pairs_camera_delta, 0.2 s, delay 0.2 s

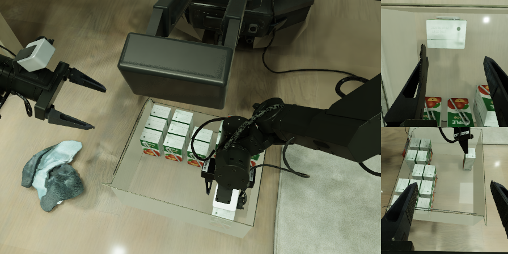R -184 -39 545, 90 35 26, -18 84 -51, 80. L 73 147 648, -6 76 65, -97 -20 13, 58. Camera 768, 0 -52 -86

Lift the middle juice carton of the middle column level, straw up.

R: rotation rx=+0.0 ry=+0.1 rz=+0.0 | L: position x=-27 y=-114 z=+70 rotation rx=+6.1 ry=+2.4 rz=+0.9
